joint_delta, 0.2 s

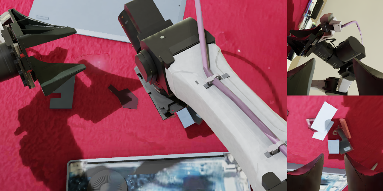R joints 29 126 103 -59 9 1, 384 -40 41, 20 -8 -98, 45 -88 16, 35. L joints 12 115 64 22 73 -90, 438 140 159, 45 -88 -14, 47 11 87, 65. Camera 158 12 702, 35 2 -94, 1 -100 -2

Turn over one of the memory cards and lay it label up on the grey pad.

R499499493509502501499 L500500500500500500501
